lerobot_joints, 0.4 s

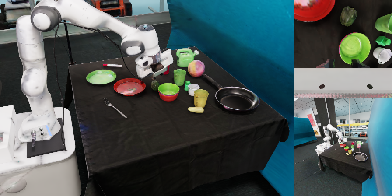R joints -5 6 -7 -119 11 139 106, 603 -114 164, 24 6 -97, 95 17 24, 35. Camera 168 -1248 850, 26 78 -57, 95 -32 -1
{"j1.pos": -4.8, "j2.pos": 6.2, "j3.pos": -7.4, "j4.pos": -118.6, "j5.pos": 11.2, "j6.pos": 138.8, "j7.pos": 106.1, "grip.pos": 44}

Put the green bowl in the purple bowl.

{"j1.pos": -4.1, "j2.pos": 7.5, "j3.pos": -8.1, "j4.pos": -117.1, "j5.pos": 9.9, "j6.pos": 138.2, "j7.pos": 107.7, "grip.pos": 45}
